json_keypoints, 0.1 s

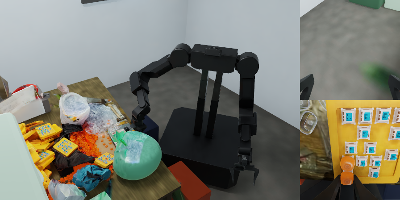R 389 -391 38, -1 1 -100, -62 -78 0, 16. L 609 279 78, 83 9 -55, 1 -99 -15, 99. Base. Camera 1624 100 1222, -78 -26 -56, -32 95 0
{"right": {"points": [389.6, -392.3, 157.7, 399.9, -376.6, 37.8, 377.3, -405.1, 37.6]}, "left": {"points": [509.5, 268.6, 143.8, 609.7, 220.5, 69.0, 608.9, 338.4, 87.2]}, "base": [0.0, 0.0, 0.000]}

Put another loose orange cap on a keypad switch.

{"right": {"points": [389.2, -392.7, 157.2, 398.3, -378.4, 37.3, 378.0, -404.0, 37.1]}, "left": {"points": [509.6, 268.5, 143.9, 609.8, 220.5, 69.0, 608.8, 338.4, 87.1]}}
